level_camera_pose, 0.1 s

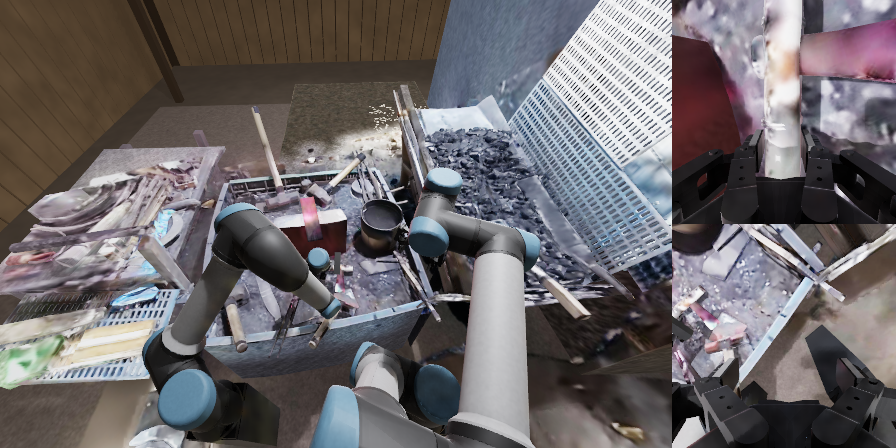R 220 663 441, -1 100 -2, 75 0 -66, 85. L -74 1082 678, 3 90 43, -6 43 -90, 32. Camera 1118, -1 75 66, 100 2 0
R555666360499600498575500434085 L482770419503590543494543410032

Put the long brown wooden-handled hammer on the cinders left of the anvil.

L481768419503591542495542409000
